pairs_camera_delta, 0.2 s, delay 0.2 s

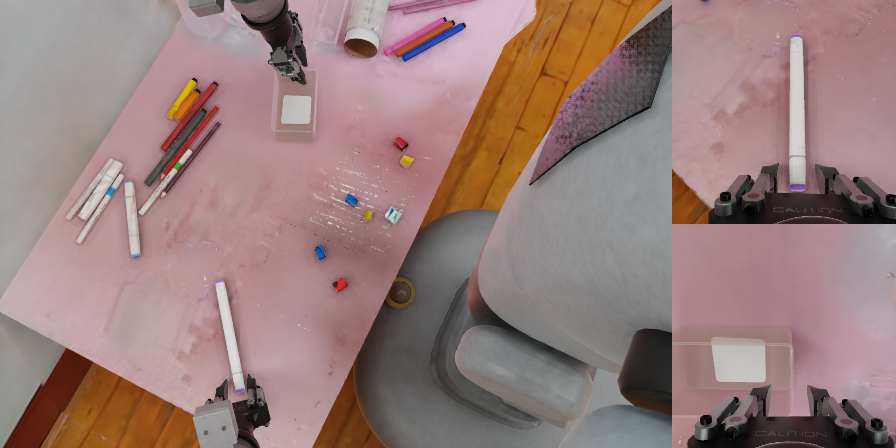R -55 -258 1013, 25 26 93, 4 -96 26, 34. L -149 239 905, -12 -24 96, 97 -23 6, 34. Camera 950, 0 -26 -96

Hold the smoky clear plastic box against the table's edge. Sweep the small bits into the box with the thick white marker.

R: position x=+2 y=+1 z=+3 rotation rx=-0.2 ry=+0.7 rz=-0.4 grip=-34 | L: position x=+0 y=+0 z=+3 rotation rx=-0.1 ry=+0.1 rz=+0.0 grip=-34
